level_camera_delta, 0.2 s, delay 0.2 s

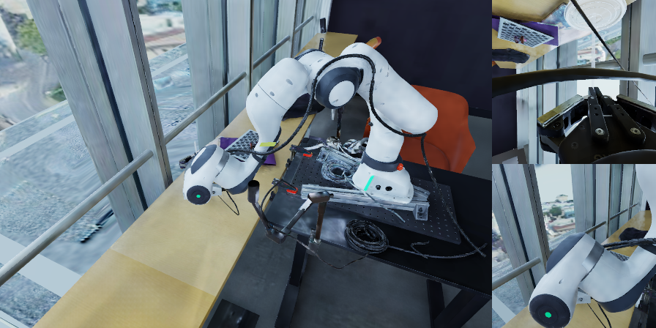R -193 683 915, -18 29 94, -98 1 -19, 5. Camera 935, 0 62 78, 100 0 0

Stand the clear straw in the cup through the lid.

R500525500499500501495
